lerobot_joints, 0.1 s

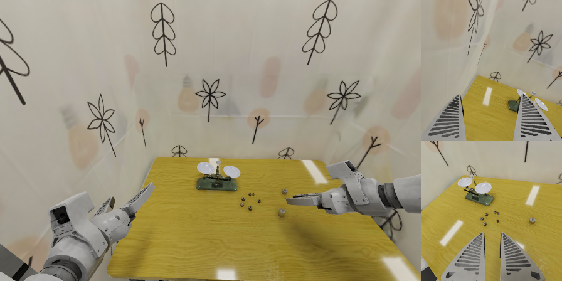R joints -97 -41 36 -137 41 -76 38, 269 -265 150, 51 49 -71, 47 -85 -24, 34. L joints 140 -17 -9 -168 -18 31 -10, 222 257 240, 94 0 -34, 12 -94 33, 119. Base. Camera -116 25 643, 84 0 -54, 0 -100 0
{"right_j1.pos": -96.7, "right_j2.pos": -40.8, "right_j3.pos": 35.6, "right_j4.pos": -136.8, "right_j5.pos": 41.0, "right_j6.pos": -76.3, "right_j7.pos": 37.6, "right_grip.pos": 28, "left_j1.pos": 140.1, "left_j2.pos": -17.5, "left_j3.pos": -8.9, "left_j4.pos": -167.6, "left_j5.pos": -17.9, "left_j6.pos": 30.8, "left_j7.pos": -10.5, "left_grip.pos": 99, "forward.pos": 0.0, "left.pos": 0.0, "turn_left.pos": 0.0}

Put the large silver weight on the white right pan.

{"right_j1.pos": -89.9, "right_j2.pos": -51.1, "right_j3.pos": 27.4, "right_j4.pos": -129.7, "right_j5.pos": 53.2, "right_j6.pos": -79.2, "right_j7.pos": 27.8, "right_grip.pos": 29, "left_j1.pos": 140.1, "left_j2.pos": -17.5, "left_j3.pos": -8.9, "left_j4.pos": -167.6, "left_j5.pos": -17.9, "left_j6.pos": 30.8, "left_j7.pos": -10.5, "left_grip.pos": 99, "forward.pos": -0.3, "left.pos": -0.1, "turn_left.pos": 0.0}
